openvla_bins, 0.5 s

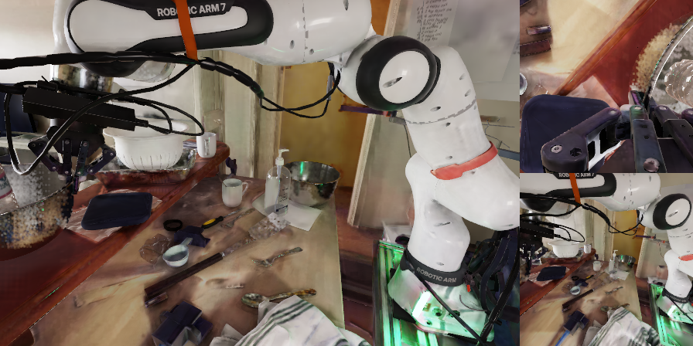R -354 25 471, -28 93 25, -81 -9 -58, 8. Camera 522, 4 -92 -38

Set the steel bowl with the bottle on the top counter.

126 145 134 129 128 128 0
